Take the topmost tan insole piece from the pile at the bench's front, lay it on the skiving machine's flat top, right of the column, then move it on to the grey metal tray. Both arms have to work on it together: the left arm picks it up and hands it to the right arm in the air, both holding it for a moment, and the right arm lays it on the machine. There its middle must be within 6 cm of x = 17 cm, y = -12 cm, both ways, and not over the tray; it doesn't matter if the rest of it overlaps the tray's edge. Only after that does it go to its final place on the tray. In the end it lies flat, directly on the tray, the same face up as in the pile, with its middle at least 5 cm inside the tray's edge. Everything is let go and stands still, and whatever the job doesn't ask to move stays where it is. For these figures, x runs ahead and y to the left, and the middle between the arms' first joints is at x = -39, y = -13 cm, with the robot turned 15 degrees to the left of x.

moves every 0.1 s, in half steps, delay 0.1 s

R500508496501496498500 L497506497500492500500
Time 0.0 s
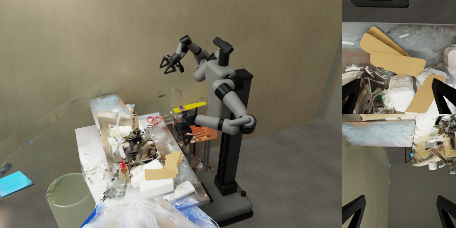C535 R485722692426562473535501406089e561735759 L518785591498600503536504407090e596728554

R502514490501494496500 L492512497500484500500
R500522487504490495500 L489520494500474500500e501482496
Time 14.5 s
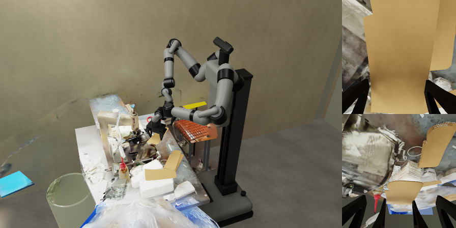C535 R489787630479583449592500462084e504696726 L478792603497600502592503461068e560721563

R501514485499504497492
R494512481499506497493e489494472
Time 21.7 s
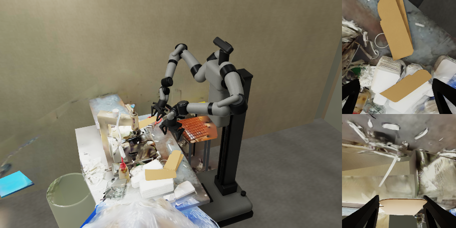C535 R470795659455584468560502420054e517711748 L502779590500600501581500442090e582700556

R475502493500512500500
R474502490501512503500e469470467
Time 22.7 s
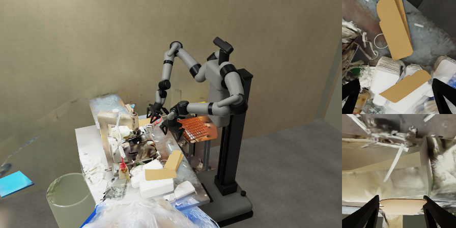C535 R463798656451584476548503412054e508703737 L502780590500600500581500441090e582700556

R488504498
R491506495499504502500e487484478
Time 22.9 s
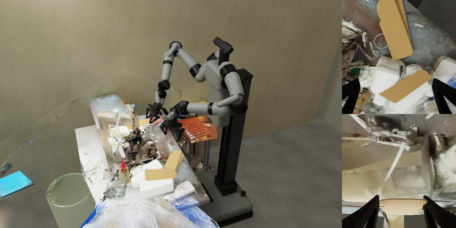C535 R462798656450584476546503411054e507703736 L502780590500600500581500441090e582700556

R493504495e486478476
R500506500
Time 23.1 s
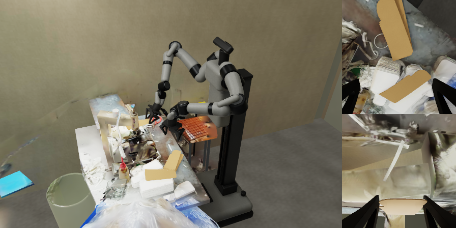C535 R461799656449583477545503411054e506702734 L502780590500600500581500441090e582700556

R499506497
R501510498
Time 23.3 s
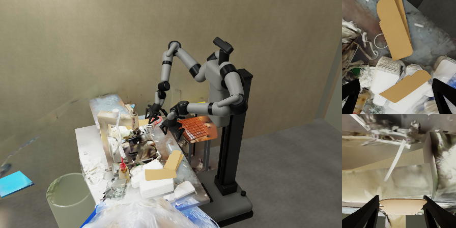C535 R461799655449583477545503411054e505701733 L502780590500600500581500441090e582700556

R501510498e490488481
R496510499e489486479
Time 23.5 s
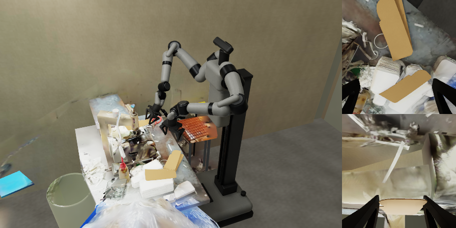C535 R461800655449583477545502411054e505700732 L502780590500600500581500441090e582700556

R497510501
R496508499
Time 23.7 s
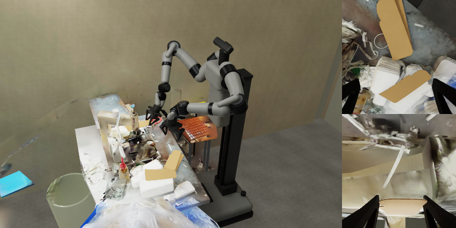C535 R461801655450583477545503411054e504700730 L502780590500600500581500441090e582700556

R494506498
R496504499e493490485
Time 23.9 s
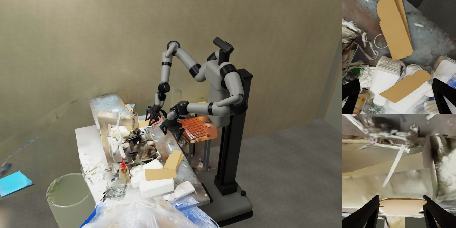C535 R461801655449583477545503411054e504699729 L502780590500600500581500441090e582700556

Re494490487
R503504503
